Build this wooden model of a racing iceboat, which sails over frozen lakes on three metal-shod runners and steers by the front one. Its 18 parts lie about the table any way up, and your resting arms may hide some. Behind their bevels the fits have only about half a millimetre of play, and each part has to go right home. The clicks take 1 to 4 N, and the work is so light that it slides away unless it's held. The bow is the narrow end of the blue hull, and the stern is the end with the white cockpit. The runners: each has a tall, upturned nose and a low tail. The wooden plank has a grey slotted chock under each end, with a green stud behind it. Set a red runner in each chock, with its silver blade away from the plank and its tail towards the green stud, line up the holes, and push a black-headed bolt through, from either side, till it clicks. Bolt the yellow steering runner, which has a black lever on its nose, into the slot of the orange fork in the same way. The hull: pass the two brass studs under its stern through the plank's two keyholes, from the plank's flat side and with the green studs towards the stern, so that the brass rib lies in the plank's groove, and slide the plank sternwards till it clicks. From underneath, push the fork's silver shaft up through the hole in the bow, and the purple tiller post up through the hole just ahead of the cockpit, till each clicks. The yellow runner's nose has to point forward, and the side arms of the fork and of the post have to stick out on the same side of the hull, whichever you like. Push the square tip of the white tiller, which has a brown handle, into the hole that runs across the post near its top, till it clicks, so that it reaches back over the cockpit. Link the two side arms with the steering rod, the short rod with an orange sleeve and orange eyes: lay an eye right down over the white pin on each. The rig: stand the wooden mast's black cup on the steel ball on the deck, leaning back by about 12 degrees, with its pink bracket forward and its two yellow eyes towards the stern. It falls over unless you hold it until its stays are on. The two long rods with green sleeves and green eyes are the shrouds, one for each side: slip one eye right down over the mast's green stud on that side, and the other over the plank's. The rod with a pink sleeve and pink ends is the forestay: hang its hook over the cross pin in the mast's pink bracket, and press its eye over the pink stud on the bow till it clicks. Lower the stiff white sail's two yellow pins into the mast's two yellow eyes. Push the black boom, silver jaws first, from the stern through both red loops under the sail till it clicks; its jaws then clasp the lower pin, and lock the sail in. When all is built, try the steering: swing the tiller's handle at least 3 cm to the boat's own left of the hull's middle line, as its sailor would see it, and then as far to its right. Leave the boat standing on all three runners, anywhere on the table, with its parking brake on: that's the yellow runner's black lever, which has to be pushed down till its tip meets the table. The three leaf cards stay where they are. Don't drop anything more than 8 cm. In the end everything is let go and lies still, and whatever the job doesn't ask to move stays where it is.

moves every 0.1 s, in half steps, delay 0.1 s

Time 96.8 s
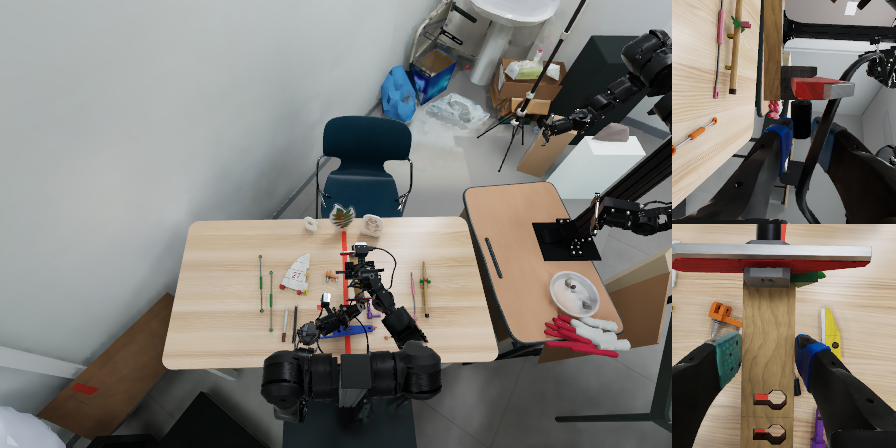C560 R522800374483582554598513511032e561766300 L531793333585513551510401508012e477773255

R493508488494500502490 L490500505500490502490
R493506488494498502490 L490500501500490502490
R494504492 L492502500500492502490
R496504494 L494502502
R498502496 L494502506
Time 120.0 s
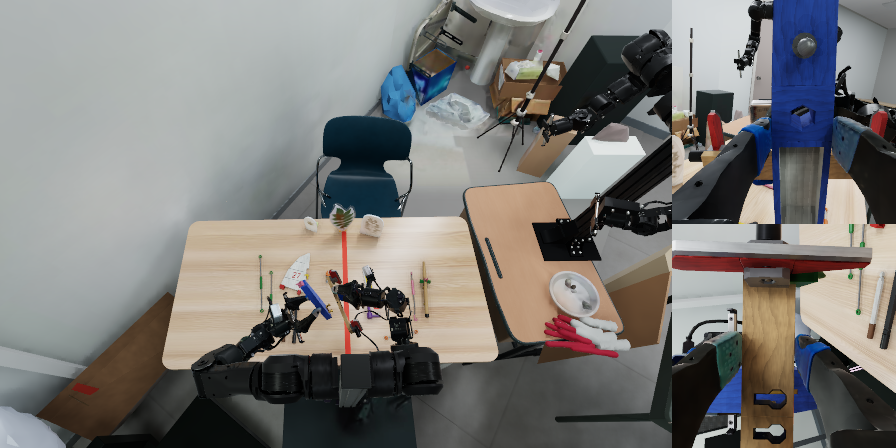C560 R502772341406527522526596494032e559773275 L495755325582458539537485408037e426741271

R496498496
R496498496
R496498496
R496498496
R496498498
R496498498
R498500498
R498500496
R498498496
R498498496
R498500498 L506502502
L512502505
R498500496 L514502505498500500490
R498498496 L514500505
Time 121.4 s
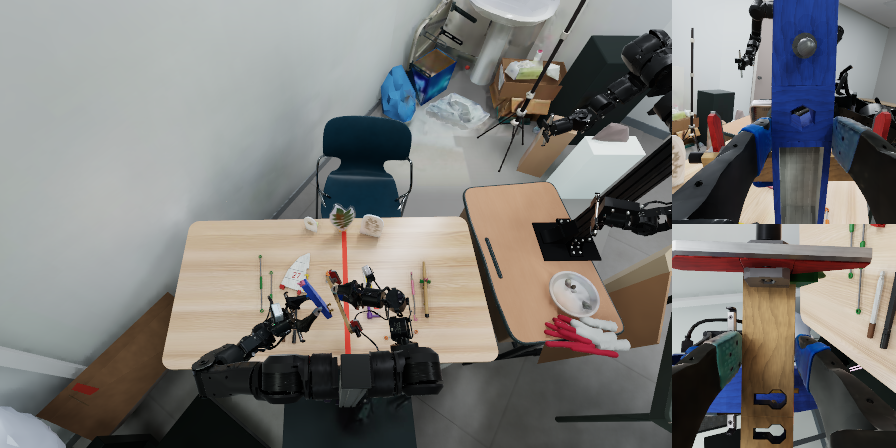C560 R502773341406527522526596494032e559773275 L496755326582459540537485408037e426741271

R498498498 L516500503498502498490
L518500503
R498500496 L512500503
R498498496 L504500500
R498500498
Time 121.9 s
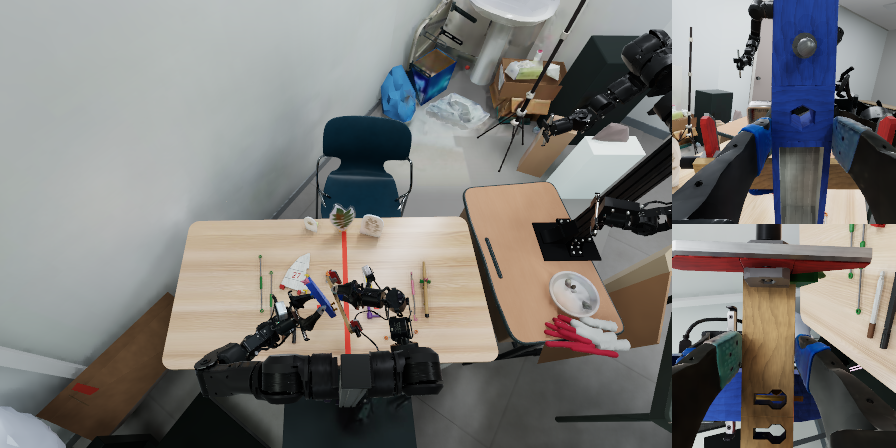C560 R502773341406527522526596494032e559773275 L498755327582458540537484408037e427743272

R498500498
R498498496
R498498496
R498500498
hold
R498500496
R498498498
R498498498
R498498496
R498498496
R498500496 L504500500
L506500500
R498500496 L508496500502500502490
L508496500
L510494503
